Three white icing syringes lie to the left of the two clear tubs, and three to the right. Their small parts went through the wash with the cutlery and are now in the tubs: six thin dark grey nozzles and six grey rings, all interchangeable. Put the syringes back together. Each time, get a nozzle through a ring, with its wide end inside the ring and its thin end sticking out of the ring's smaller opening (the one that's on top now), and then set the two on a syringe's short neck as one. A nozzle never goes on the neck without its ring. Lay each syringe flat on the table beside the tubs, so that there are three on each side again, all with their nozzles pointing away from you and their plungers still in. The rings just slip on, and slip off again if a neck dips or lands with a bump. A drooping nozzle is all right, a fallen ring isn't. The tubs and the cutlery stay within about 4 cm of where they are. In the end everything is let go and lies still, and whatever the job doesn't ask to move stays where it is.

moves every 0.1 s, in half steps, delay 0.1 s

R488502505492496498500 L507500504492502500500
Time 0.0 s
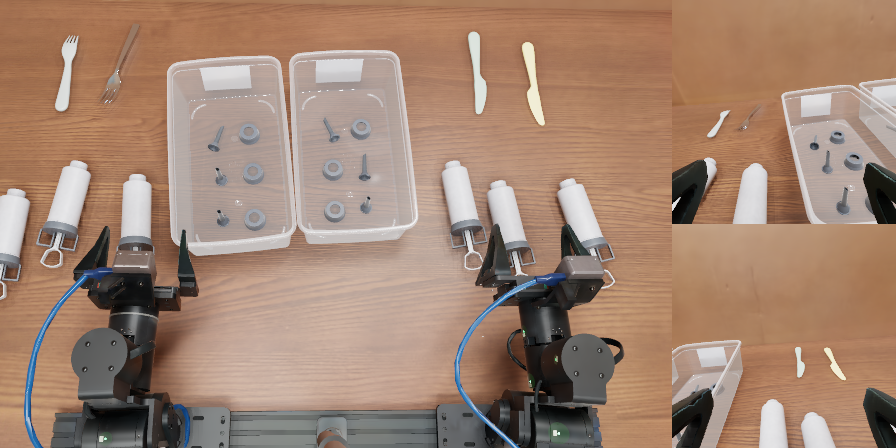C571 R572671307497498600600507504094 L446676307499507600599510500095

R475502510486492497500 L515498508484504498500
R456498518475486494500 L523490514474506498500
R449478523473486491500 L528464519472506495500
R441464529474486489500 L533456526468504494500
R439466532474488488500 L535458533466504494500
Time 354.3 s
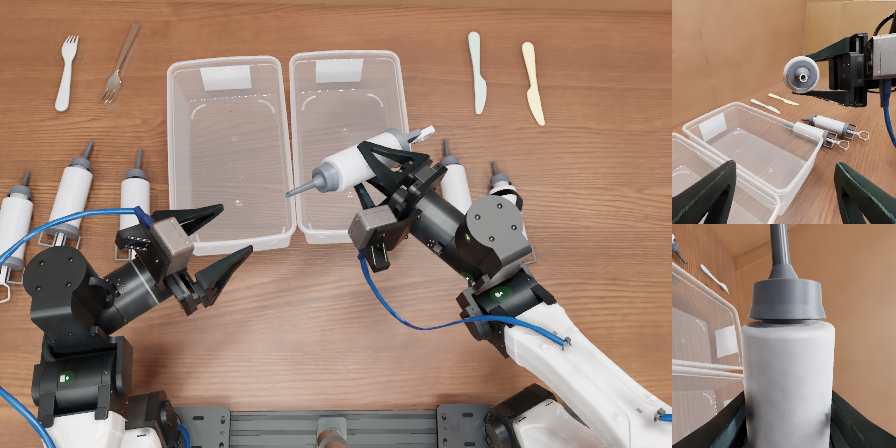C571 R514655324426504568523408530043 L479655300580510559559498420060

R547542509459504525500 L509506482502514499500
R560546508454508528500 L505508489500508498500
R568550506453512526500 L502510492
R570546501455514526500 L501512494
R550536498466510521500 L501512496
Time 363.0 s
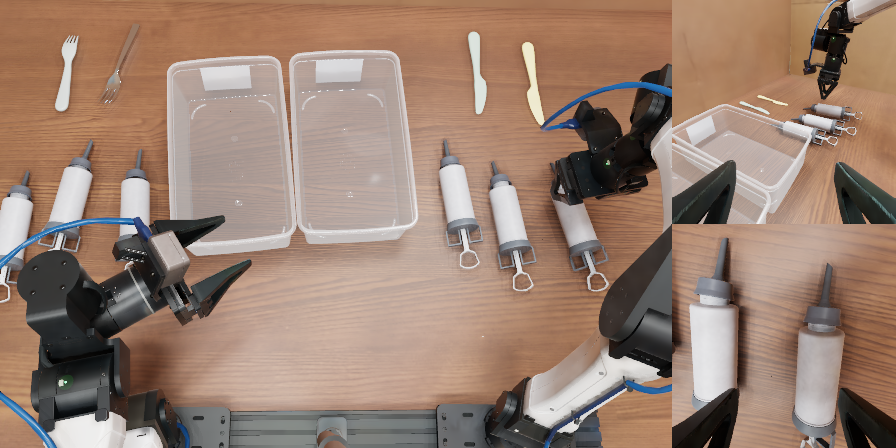C571 R600698330491599506597507522063 L479656297584509554554499416060

R455512557478514488500
R468508546484512488500
R470512546486512488500
R471512542486512488500
R469516544488510489500
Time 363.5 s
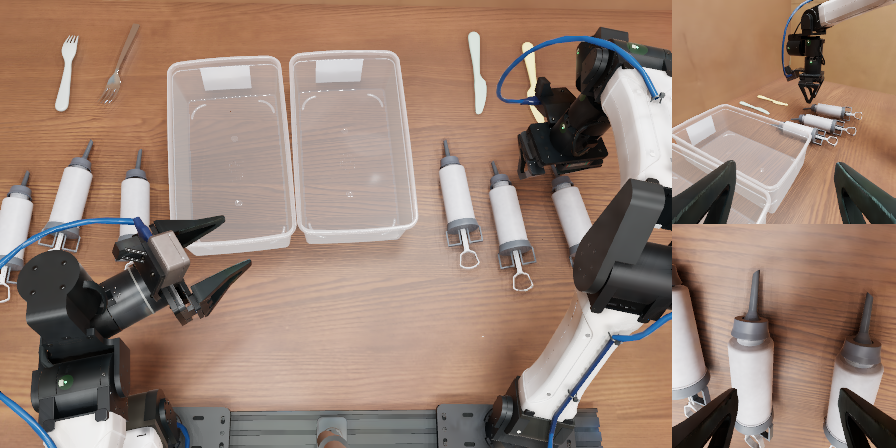C571 R589700338494599491598507517063 L479656297584509554554499416060

R471518536490508489500
R483512527494508490500
R490510524494508490500
R493508521496506491500
R493512521496504491500
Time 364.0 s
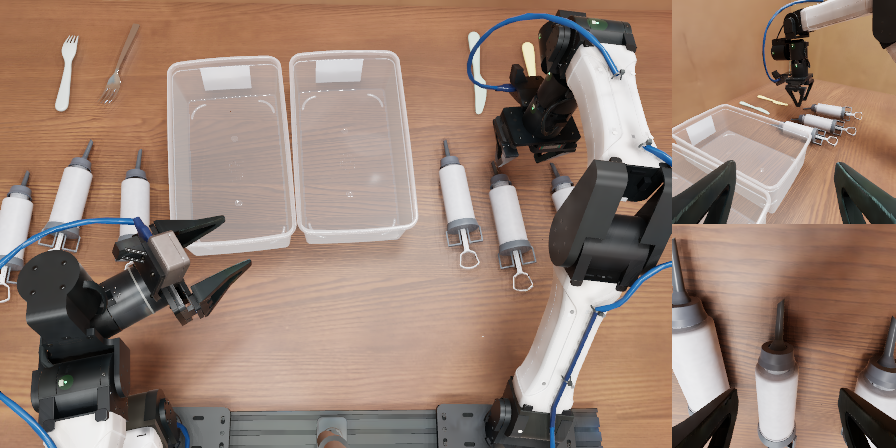C571 R582702343497599485599505514063 L479656297584509554554499416060

R494512515496504491500
R496510516496504491500
R496510516496504493500
R496510516498502493500
R499512514498502493500
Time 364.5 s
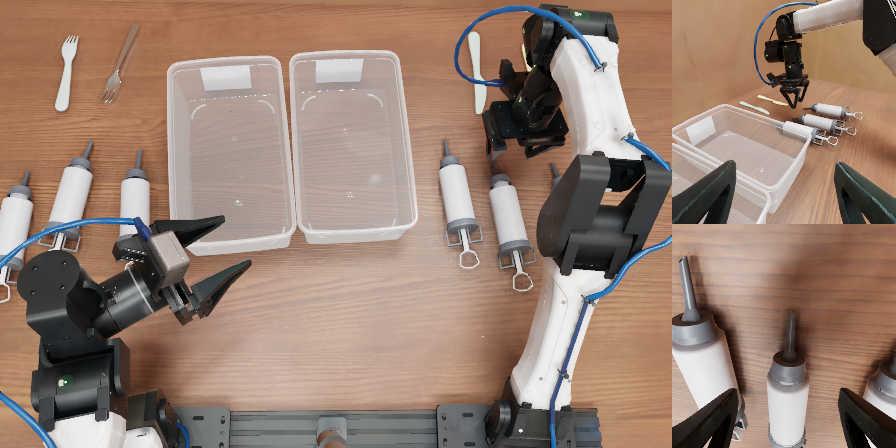C571 R579703346498598483599504512063 L479656297584509554554499416060

R502508509498502493500
R506508508499500494500
R509506506499500494500
R509506506499500494500
R509506506499500494500
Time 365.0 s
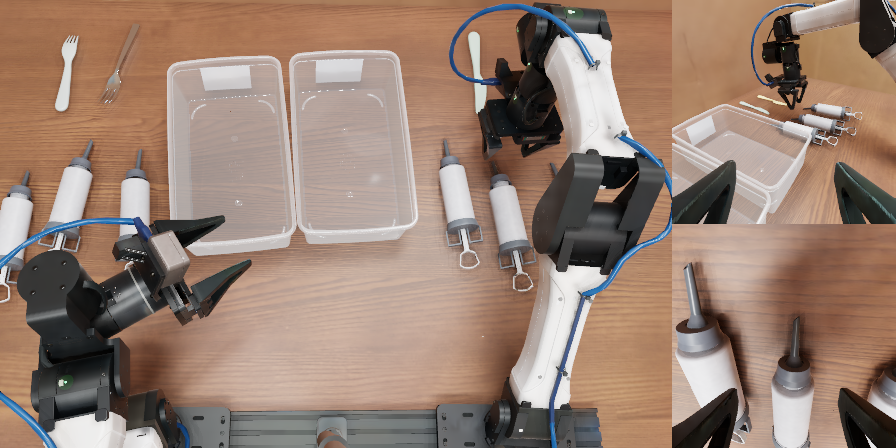C571 R578703346498598482599504511063 L479656297584509554554499416060

R507506504
R503504503
hold
hold
hold
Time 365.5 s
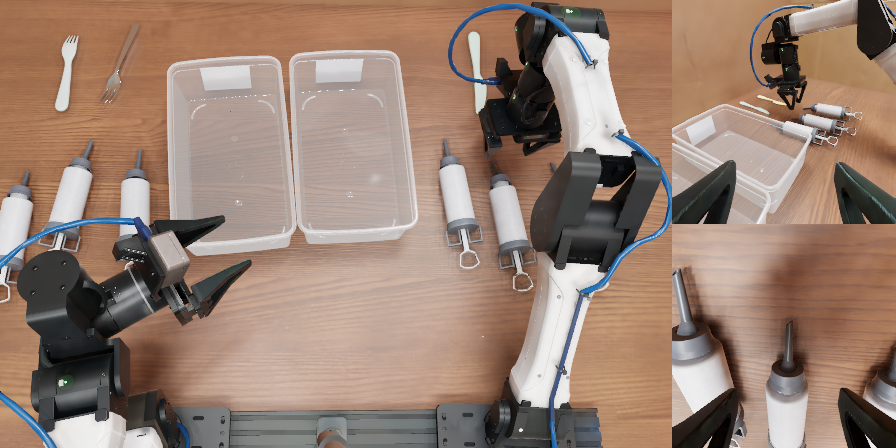C571 R579704347501598482599501511063 L479656297584509554554499416060

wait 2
R500516500500500500494
R500530500500500500494
R499546496498500501488
R499556487494500501488
R499554485494500501488
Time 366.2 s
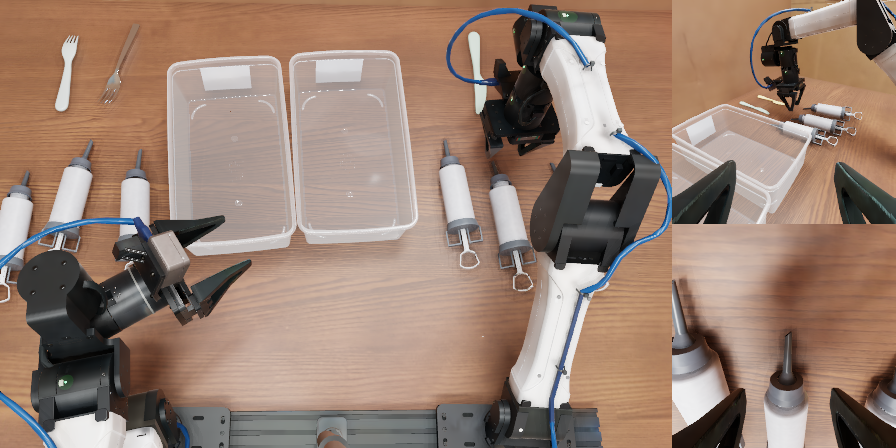C571 R579707348501599483599501511050 L479656297584509554554499416060

R499552485494500501488
R500542484494500501488
R500534484494500501488
R499522477496500501488
R500516473496500501490
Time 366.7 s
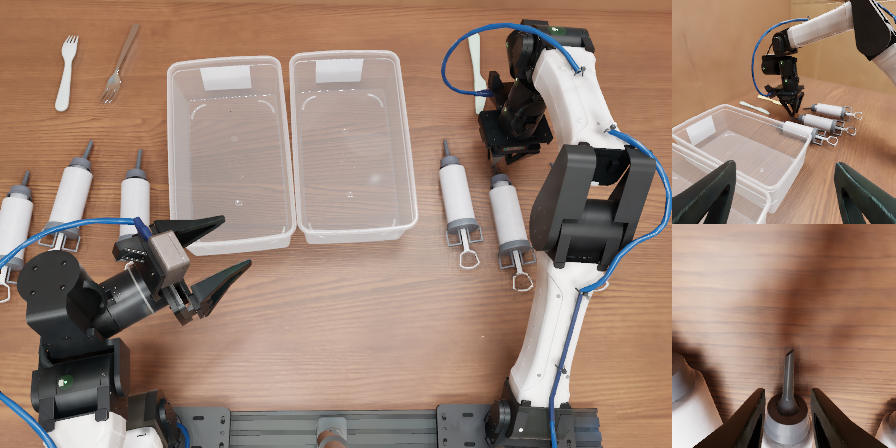C571 R579714348501598482599501511027 L479656297584509554554499416060

R501506471496500501495
R503490478
R504482483
R504476483
R503468486508500500500
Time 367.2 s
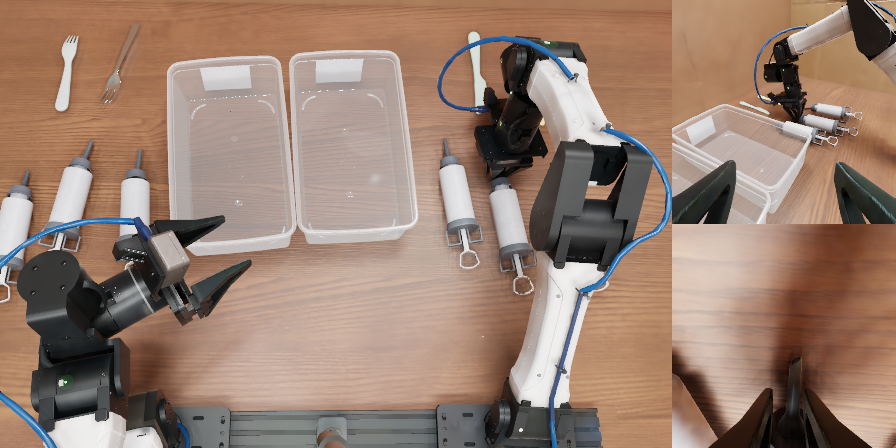C571 R579719343501597477599502511020 L479656297584509554554499416060

R505464489510500500500
R504466493508500500500
R503470495508500500500
R505474497508500500500
R505474495506500499500
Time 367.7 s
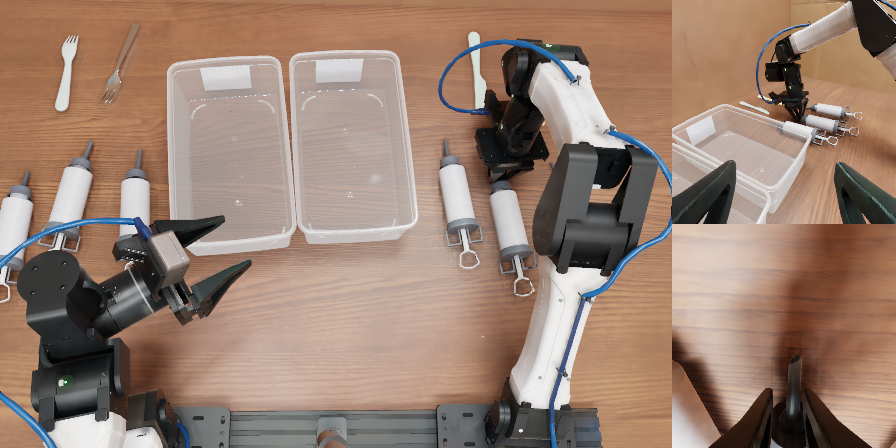C571 R579718342501597478599502511020 L479656297584509554554499416060

R505472497506500499500
R505472497508500500500
R502476499506500499500
R502484500
hold
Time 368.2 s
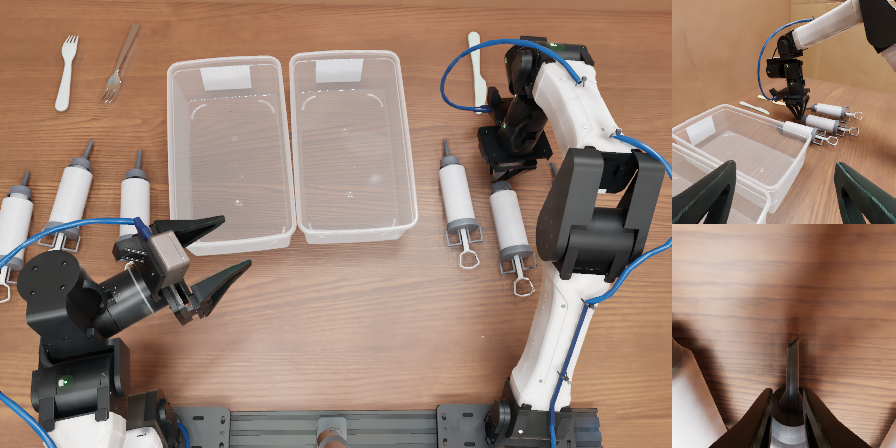C571 R579715341501598481599501511020 L479656297584509554554499416060

R500504498
hold
R500504498
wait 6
R500496508500500500513
R498488516500500500513
R499474522502500500513
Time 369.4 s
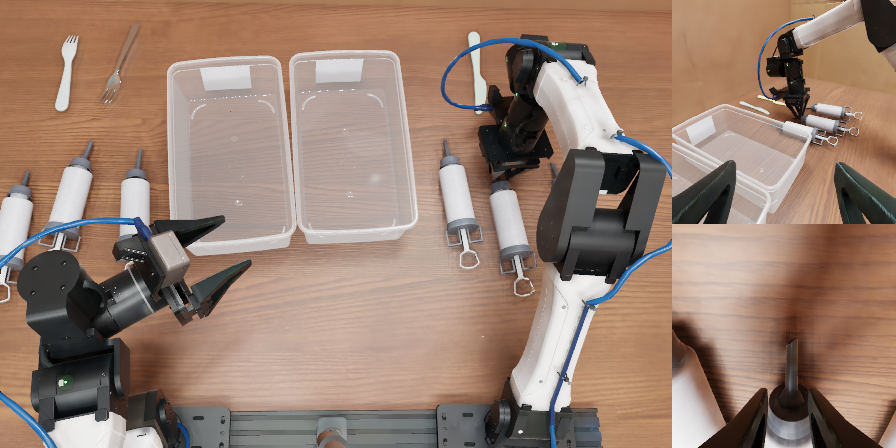C571 R579714341501598481599501511029 L479656297584509554554499416060

R497470528502500500508
R498470518510498502518
R498472510516498502515
R498458493524500504516
R500432484534500506510
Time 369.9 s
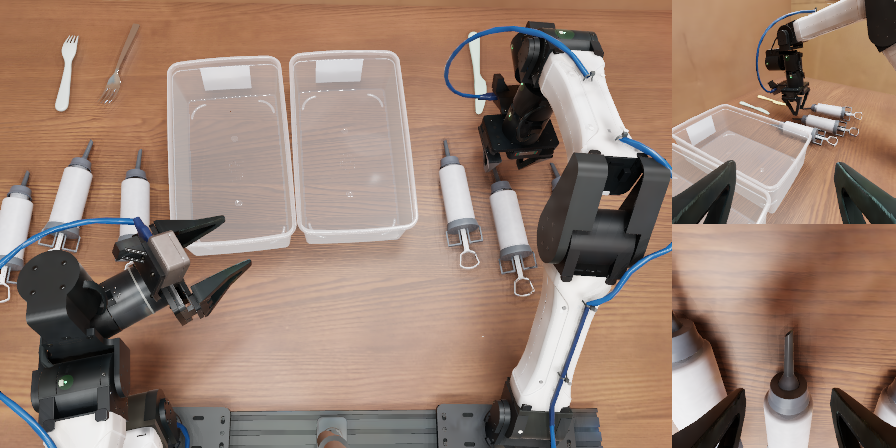C571 R579709343501599484599500511056 L479656297584509554554499416060

R501418478539498508505
R503422470539498508500
R502440467533498508500
R499454469527498509500
R496472483517496508500
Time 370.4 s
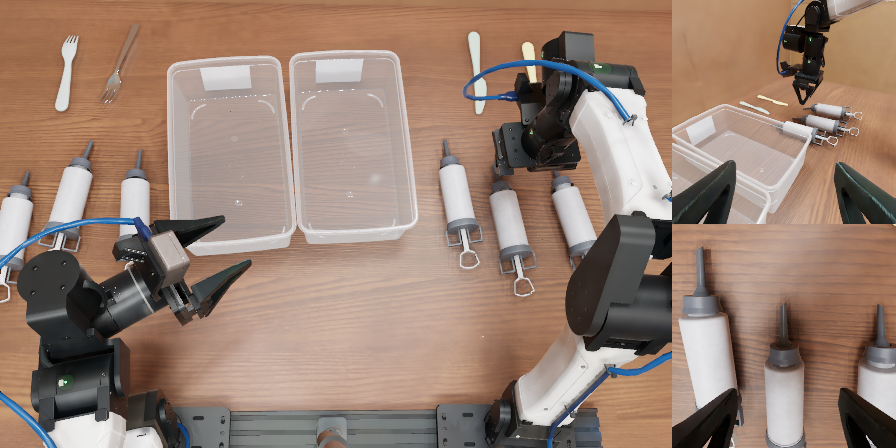C571 R580696338501600510599498510063 L479656297584509554554499416060

R495486495509496506500
R493494502505496505500
R495496503503498505500
R495494503503498505500
R495494503503498505500
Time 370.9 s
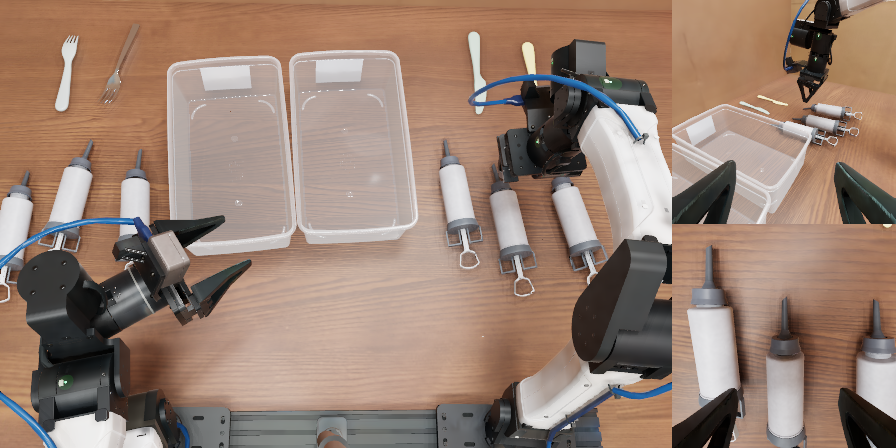C571 R580694336499599514599499511063 L479656297584509554554499416060

R497494503
R499494504
R500496502
R500496502
R500496502
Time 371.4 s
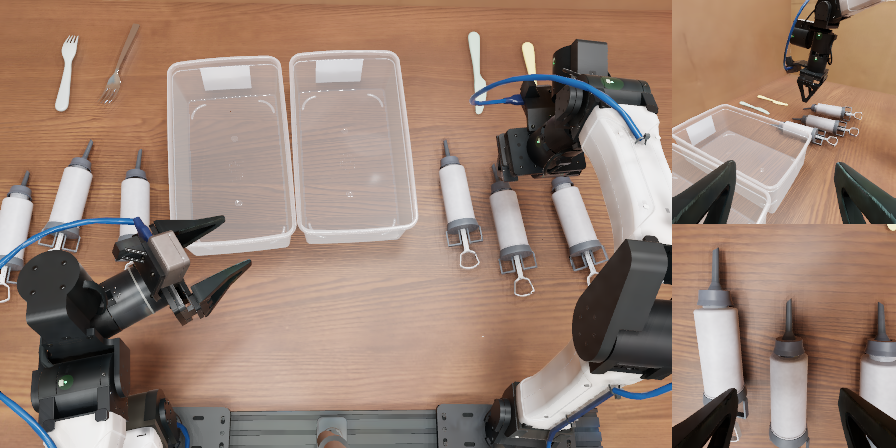C571 R580694336497599515599501512063 L479656297584509554554499416060

hold
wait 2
R518506509492498498500 L489506512493496502500
R535512517484498498500 L480514522486490505500
R558524533476496496500 L464516537481484510500
R570542542470494495500 L456506547486480515500
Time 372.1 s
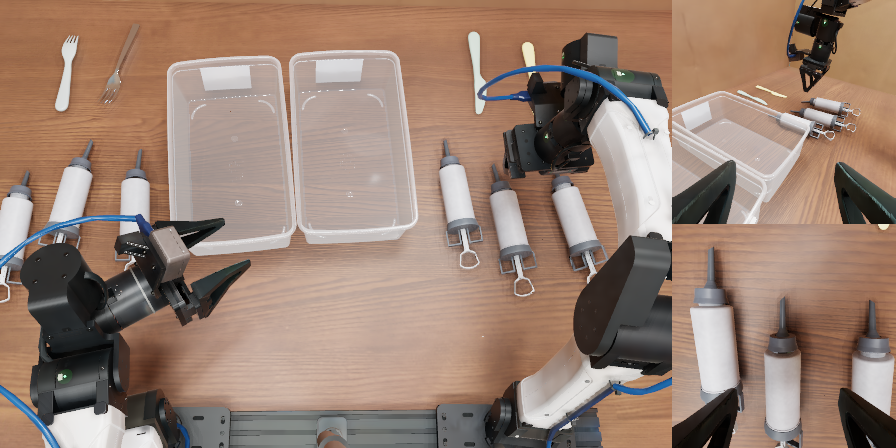C571 R583692337497599511599502512063 L478660298583514554556490418060

R563544536472492495500 L458498545494482517500
R566544535473490493500 L454502544493482519500
R570542534471488493500 L448506545489482520500
R570546534475490492500 L448506545489484520500
R568552527477490492500 L439508549486482523500
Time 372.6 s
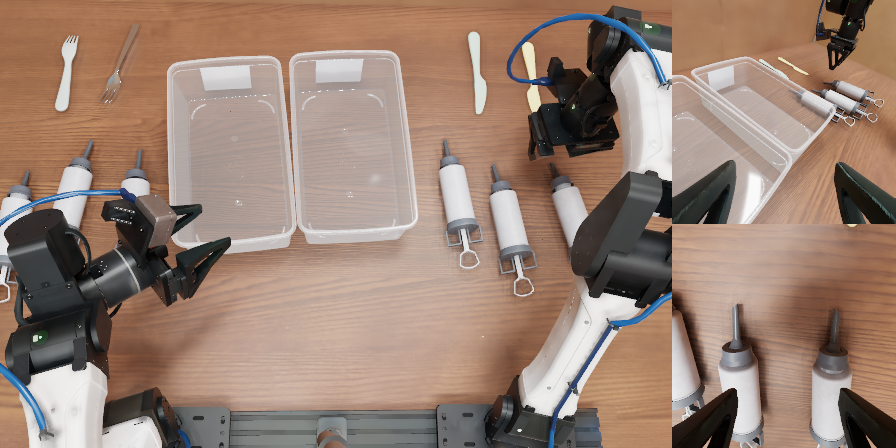C571 R595697344497600493599504514063 L470665306575530559566480427060

R563548519478490490500 L430512551482482524500
R548540516483492492500 L442504544488486522500
R529534509489494493500 L438510543488488524500
R514526501491494496500 L432512541480486524500
R508522500493496496500 L439508539485488521500
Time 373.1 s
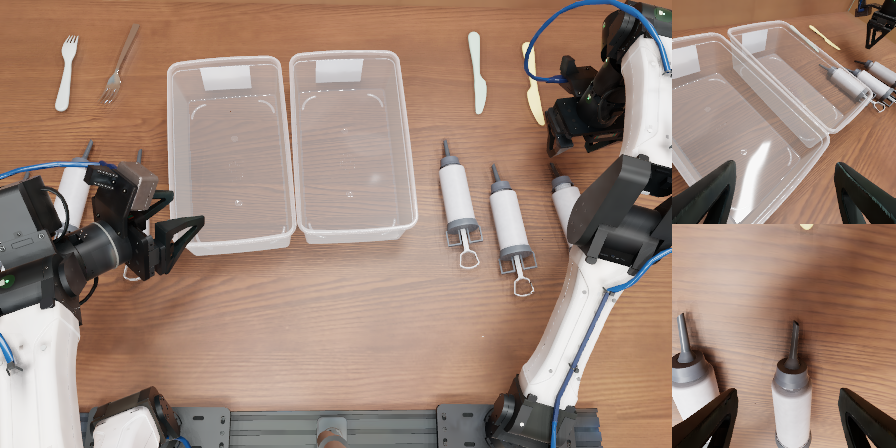C571 R604701348500599485599502517063 L460671313565548558574474439060

R507524498493498496500 L433512539482488522500
R505526497490498498500 L427516538478488521500
R505526495490498498500 L433512537481490520500
R504524499492498498500 L429516536481490520500
R502516499 L423516537476490521500
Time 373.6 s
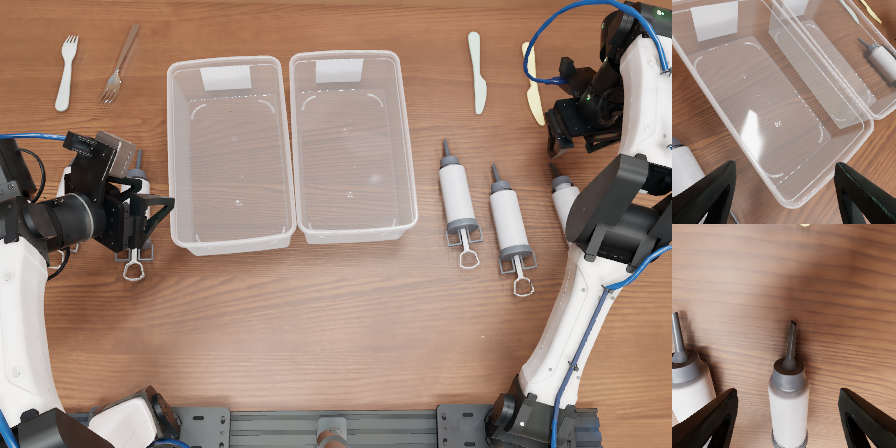C571 R605703347501599483598502518063 L448676319555565552581471450060

R502504500 L428514534479490520500
L424518533476490521500
L420520532474490521500
L425518531477492519500
L421524530475490519500
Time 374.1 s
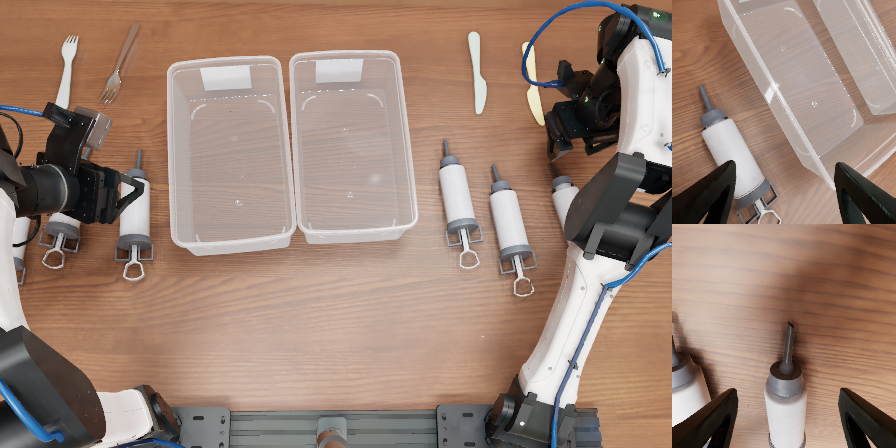C571 R606704347502598482598501519063 L436681325545579541587471460060

L417524529472490520500
L421522528475490519500
L420526526472490520500
L415526527471488520500
L418526525473488518500
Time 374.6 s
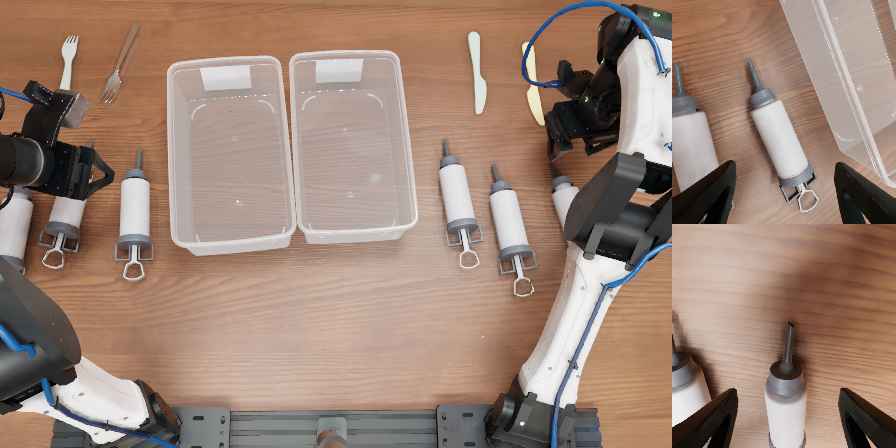C571 R606704347502598482598502519063 L423686331535590527592474470060

L414530522472486520500
L412532522470486522500
L416530523472486520500
L413536520471486520500
L409538517468484521500
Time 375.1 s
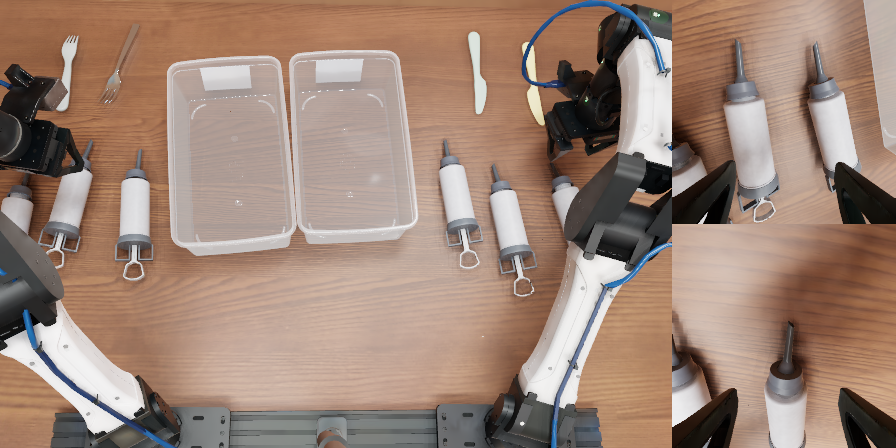C571 R606704347502598482598502519063 L409692336524597511596479480060

L414536516472484522500
L413540512472484524500
L409542509471484526500
L420538507476484523500
L426544507482486522500
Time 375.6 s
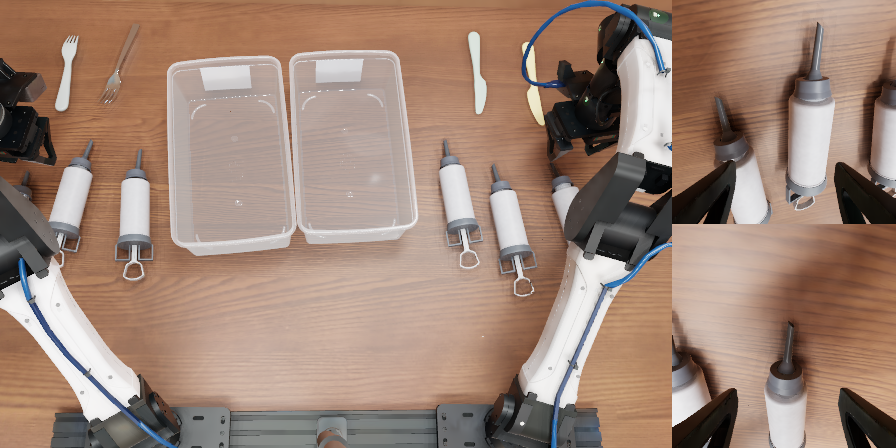C571 R606704347502598482598502519063 L394699340512599493599488490060

L430544510488486524500
L447550499486488517500
L464558485481490510500
L476554480481492504500
L477530484485494503500
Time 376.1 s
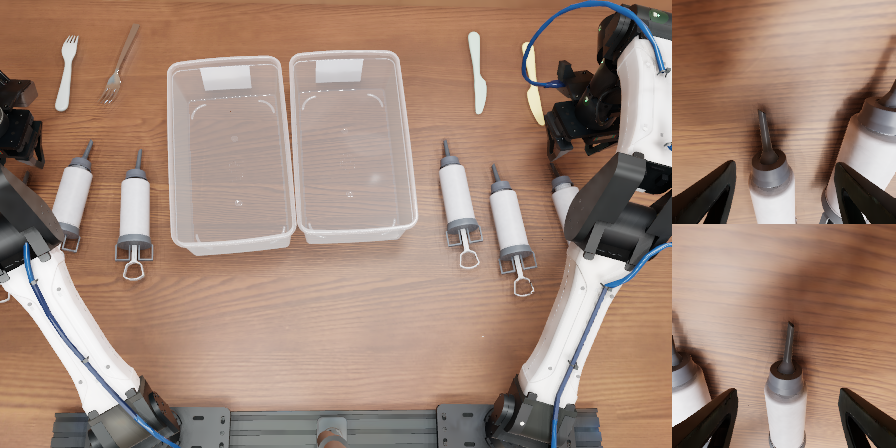C571 R606704347502598482598502519063 L386708342503599486600496495060

L478506488494494507500
L480496491496494507500
L482498491499494506500
L483498492499496504500
L485498492
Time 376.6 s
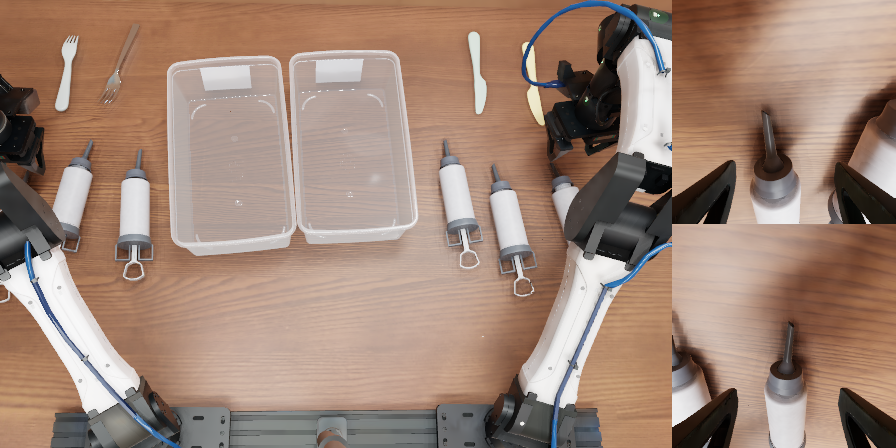C571 R606704347502598482598502519063 L385711341502599483600498496060

L488498491
L487498493
L489498495
L493498496
L496498499
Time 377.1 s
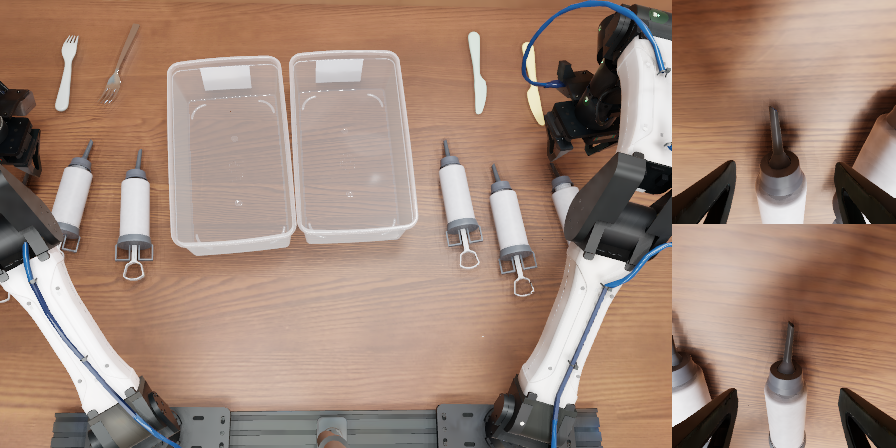C571 R606704347502598482598502519063 L384711340501598482600498497060

hold
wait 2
R499514498502502500494 L498500501508496502494
R497530495504504501494 L495500503514494503494
R495540486504504501488 L501500494512494501488
R496528485506504501488 L504490493510496500488
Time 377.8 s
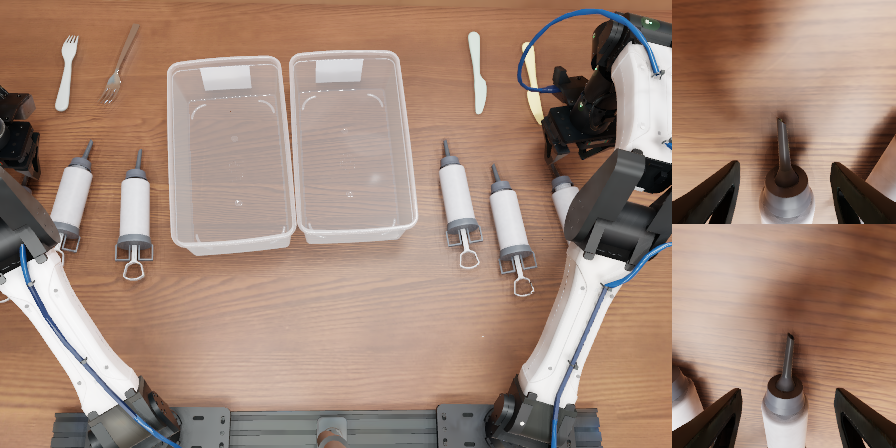C571 R606711347502598481598502518056 L382714340499599484600500499053

R498504491510504500488 L507494496508498500488
R501492496511504498488 L509506498507500498488
R503484497511504498488 L509508496505500497488
R501482494508504500488 L510502494505500497488
R503474488508504500488 L508490492505500497488
